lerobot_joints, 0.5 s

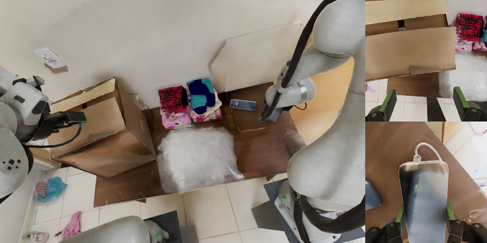R joints -25 42 2 -132 -17 175 43, 446 -473 63, 0 -1 -100, -74 -67 0, 63. L joints 5 -63 6 -161 1 127 10, 351 354 576, 48 -1 -88, 0 -100 1, 90. Camera -8 2 1003, 51 4 -86, -24 -95 -18
{"right_j1.pos": -25.5, "right_j2.pos": 42.0, "right_j3.pos": 2.2, "right_j4.pos": -132.5, "right_j5.pos": -17.4, "right_j6.pos": 174.8, "right_j7.pos": 42.8, "right_grip.pos": 70, "left_j1.pos": 4.8, "left_j2.pos": -62.6, "left_j3.pos": 5.7, "left_j4.pos": -160.9, "left_j5.pos": 0.8, "left_j6.pos": 126.9, "left_j7.pos": 9.7, "left_grip.pos": 100}

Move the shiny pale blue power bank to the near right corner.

{"right_j1.pos": -26.6, "right_j2.pos": 37.4, "right_j3.pos": -0.5, "right_j4.pos": -157.8, "right_j5.pos": -0.7, "right_j6.pos": 195.2, "right_j7.pos": 64.4, "right_grip.pos": 25, "left_j1.pos": 4.8, "left_j2.pos": -62.6, "left_j3.pos": 5.7, "left_j4.pos": -160.9, "left_j5.pos": 0.8, "left_j6.pos": 126.9, "left_j7.pos": 9.7, "left_grip.pos": 100}
